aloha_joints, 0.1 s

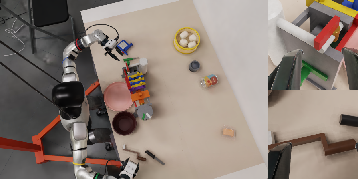R joints 12 -75 -33 17 36 14 87, 222 -329 134, 49 58 -65, 76 -65 -2, 50. L joints -5 74 30 -2 -46 34 -70, 282 241 201, 55 -71 -44, -79 -61 1, 31. Camera 224 -340 1413, 7 29 -95, 97 -24 0
[-0.079, 1.298, 0.530, -0.029, -0.811, 0.601, -1.221, 0.37, 0.203, -1.312, -0.583, 0.299, 0.631, 0.252, 1.513, 0.60]

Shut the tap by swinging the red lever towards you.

[-0.138, 1.344, 0.506, -0.038, -0.859, 0.647, -1.224, 0.37, 0.210, -1.322, -0.587, 0.317, 0.662, 0.235, 1.509, 0.60]
